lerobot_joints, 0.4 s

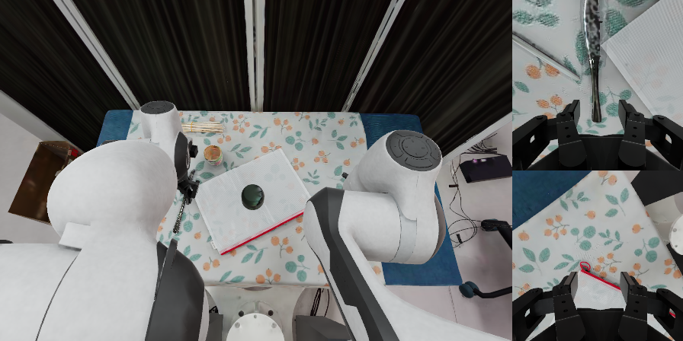R joints -17 -28 28 -157 17 130 76, 362 -188 220, 0 0 -100, -82 57 0, 50. L joints -46 23 44 -133 -16 129 -24, 437 255 73, -32 6 -95, -17 -99 -1, 46. Camera 189 10 864, 40 2 -92, 3 -100 -1
{"right_j1.pos": -16.8, "right_j2.pos": -28.4, "right_j3.pos": 27.8, "right_j4.pos": -157.0, "right_j5.pos": 16.8, "right_j6.pos": 130.4, "right_j7.pos": 76.3, "right_grip.pos": 59, "left_j1.pos": -45.6, "left_j2.pos": 22.8, "left_j3.pos": 44.2, "left_j4.pos": -132.5, "left_j5.pos": -16.4, "left_j6.pos": 128.7, "left_j7.pos": -24.0, "left_grip.pos": 54}

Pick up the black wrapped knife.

{"right_j1.pos": -16.8, "right_j2.pos": -28.5, "right_j3.pos": 27.8, "right_j4.pos": -157.1, "right_j5.pos": 16.8, "right_j6.pos": 130.3, "right_j7.pos": 76.3, "right_grip.pos": 58, "left_j1.pos": -43.2, "left_j2.pos": 25.8, "left_j3.pos": 43.0, "left_j4.pos": -130.1, "left_j5.pos": -18.3, "left_j6.pos": 127.5, "left_j7.pos": -23.1, "left_grip.pos": 54}
